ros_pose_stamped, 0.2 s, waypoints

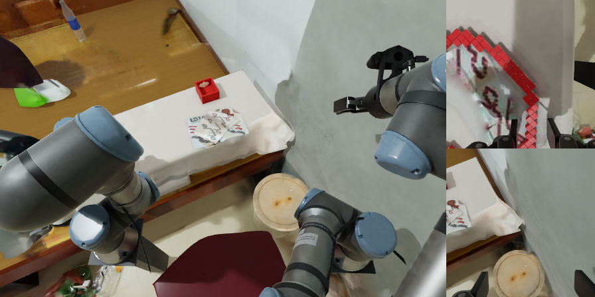R 265 -317 428, 48 3 -87, 1 -100 -3, 87. L 264 498 19, 0 0 -100, -92 -39 0, 33. Camera -169 0 963, 51 3 -86, 3 -100 -2
right_pose: {position: {x: 0.2645, y: -0.3174, z: 0.4280}, orientation: {x: -0.968, y: -0.001, z: -0.250, w: 0.014}}
right_gripper: {position: 0.0873}
left_pose: {position: {x: 0.2643, y: 0.4981, z: 0.0192}, orientation: {x: 0.834, y: -0.551, z: -0.002, w: 0.000}}
left_gripper: {position: 0.0334}

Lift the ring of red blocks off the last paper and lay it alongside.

left_pose: {position: {x: 0.2642, y: 0.4981, z: 0.0191}, orientation: {x: 0.835, y: -0.551, z: -0.002, w: 0.000}}
left_gripper: {position: 0.0000}
